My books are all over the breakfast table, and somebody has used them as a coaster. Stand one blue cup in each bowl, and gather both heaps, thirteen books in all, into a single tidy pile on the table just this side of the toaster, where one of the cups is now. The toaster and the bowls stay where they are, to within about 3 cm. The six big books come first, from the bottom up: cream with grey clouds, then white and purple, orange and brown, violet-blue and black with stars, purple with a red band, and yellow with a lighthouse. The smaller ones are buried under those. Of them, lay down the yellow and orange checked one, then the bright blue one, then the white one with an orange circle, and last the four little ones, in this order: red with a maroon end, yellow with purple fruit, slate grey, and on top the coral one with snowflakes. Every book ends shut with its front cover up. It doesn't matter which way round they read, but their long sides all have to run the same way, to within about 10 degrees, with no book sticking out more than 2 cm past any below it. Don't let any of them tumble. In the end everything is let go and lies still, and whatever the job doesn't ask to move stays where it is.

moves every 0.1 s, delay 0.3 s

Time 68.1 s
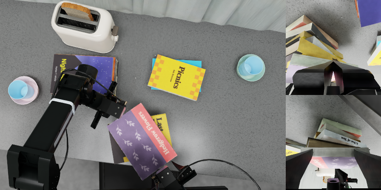C584 R518707205466580550417499445084 L483710253561573470542501591000

R487483515507503508500 L513494477490501496500
R483474521510504511500 L517491470486502494500
R481464523512505513500 L520481469485502492500
R479454525513505514500 L523471467484502491500
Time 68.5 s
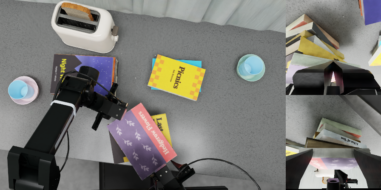C584 R517708205466580549417499444084 L483710253561573470542501591000

R479442532514501514500 L522459474485500490500
R479434537514498514500 L521450479485498489500
R475439545517492515500 L515457484484494488500
R471447550518487516500 L510468486484492487500
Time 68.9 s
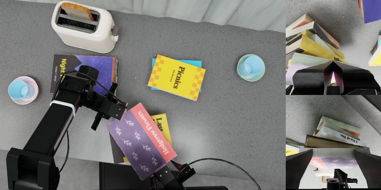C584 R517704207465580548418498443084 L482707254560575471542501591000

R469453556519483515500 L507474490484490486500
R468452560521480514500 L506473494486489484500
R467453565521477514500 L505472499487487483500
R467456567520474514500 L506470502488485481500
